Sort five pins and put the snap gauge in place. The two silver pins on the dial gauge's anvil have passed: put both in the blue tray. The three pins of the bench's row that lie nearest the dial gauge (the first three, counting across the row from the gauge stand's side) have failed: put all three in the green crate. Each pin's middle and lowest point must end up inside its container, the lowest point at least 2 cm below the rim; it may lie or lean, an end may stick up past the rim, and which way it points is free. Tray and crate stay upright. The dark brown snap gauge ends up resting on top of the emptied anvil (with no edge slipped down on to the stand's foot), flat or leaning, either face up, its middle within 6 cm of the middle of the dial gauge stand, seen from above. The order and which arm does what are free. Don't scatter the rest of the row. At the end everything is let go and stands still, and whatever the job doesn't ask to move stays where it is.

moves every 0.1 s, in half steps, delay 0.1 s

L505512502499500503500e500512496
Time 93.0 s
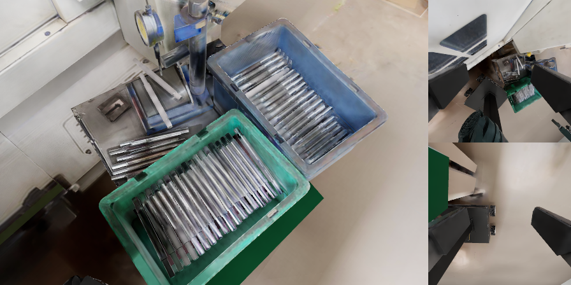C565 R590630237499600500590501456080e569614177 L415558341513596526596481521080e412572302

R503502496 L521546509501504511500e495540482
R503502496 L542592511501508520500e494576463
R501502497 L560634502501514527500e487604441
R501502497 L571664485500520530500e481616422
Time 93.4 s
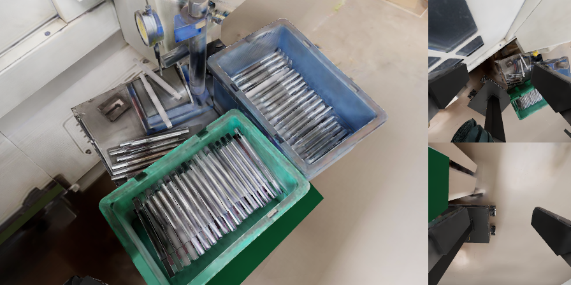C565 R590630237499600500590501456080e569614177 L422572342504596526598491517080e411582296

R503502496 L576680464498524526500e475616407
R503502496 L575680444498526522500e472606400
L565662431498524517500e471588402
L551626434497520511500e477562419
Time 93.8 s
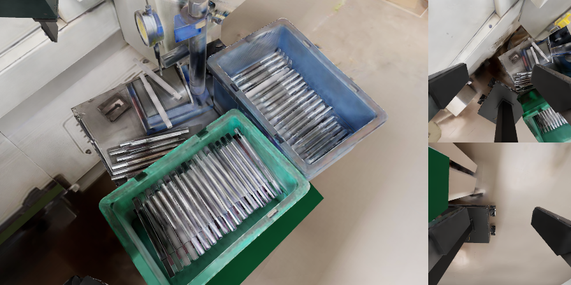C565 R590630237499600500590501456080e569614177 L437608334492596527600508501080e407603278

L532576454496514505500e485534451
L512530480498506501500e492512481
L504504498
hold
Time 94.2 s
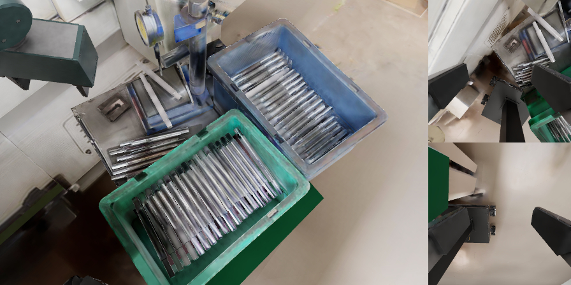C565 R590630237499600500590501456080e569614177 L442621326490596525599512493080e404611268

hold
hold
L501498502500502500460
L500496500500502500460
L500496500500500500460e486498521
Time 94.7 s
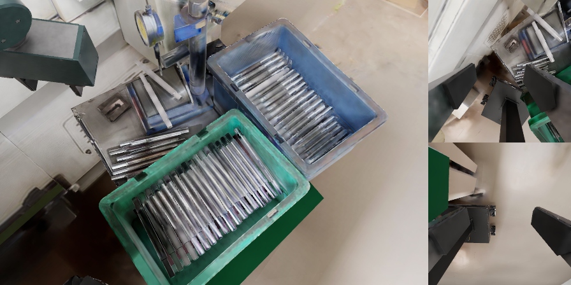C565 R590630237499600500590501456080e569614177 L443621326491596525599511493052e404611269

L501498502500500500475e487500518
L498498505501500502490
hold
hold
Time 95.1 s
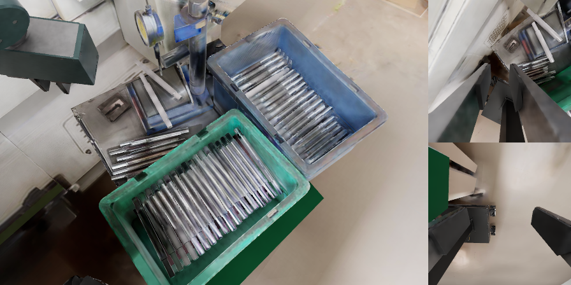C565 R590630237499600500590501456080e569614177 L443621326490596525599512493022e402611271

hold
L501500502e497502499
L504504503502506499500e496502497
L506508506502512499500e494504497
L507512510500516500500e494504497
L511516512500520500500e493506495
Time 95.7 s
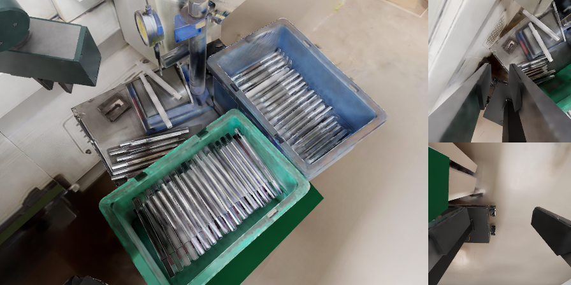C565 R590630237499600500590501456080e569614177 L444622328492596526599511487021e402611270

L515520515502526499500e490508494
L516524517502530499500e489510492
L517526518502532499500e489510492
L518528520502534499500e486510491
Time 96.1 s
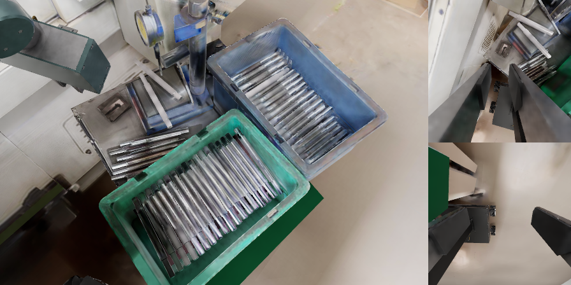C565 R590630237499600500590501456080e569614177 L447626331499596528594511467021e400613269

L518530522504538500500e485510490
L519530524506542499500e484512488
L520532521507542501500e483512489
L519532524510544502500e483512489
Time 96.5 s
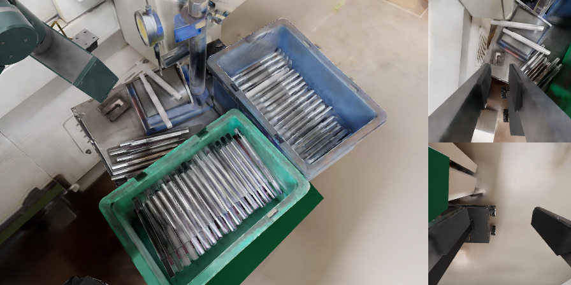C565 R590630237499600500590501456080e569614177 L452632336509595531580512441021e397615267

L520532525512546501500e482512487
L519532524512546501500e481512485
L517532523514546501500e481512485
L516532526517546502500e478512484
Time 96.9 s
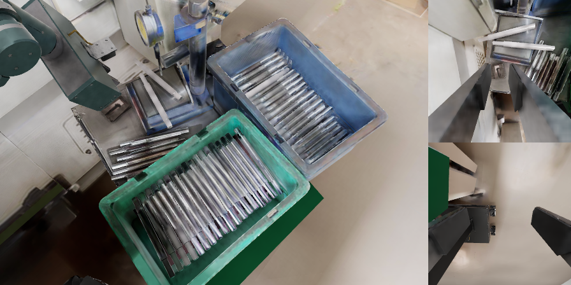C565 R590630237499600500590501456080e569614177 L457638342520592535554519418021e393618264

L515530524517544502500e479512486
L515528524520544503500e481510485
L513526525522544504500e480512484
L510526522522542504500e478510484
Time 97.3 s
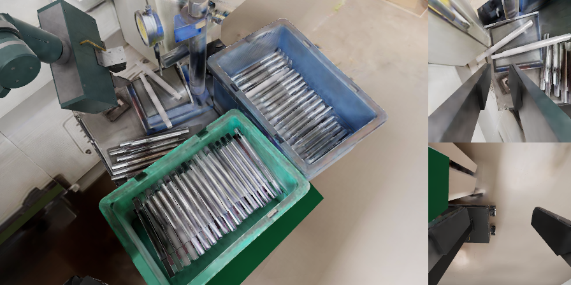C565 R590630237499600500590501456080e569614177 L461644347532586539523533409021e389620261

L507524521523540506500e478510484
L505522522524536507500e481510485
L502520521526534507500e481508485
L501518520526534507500e480508484
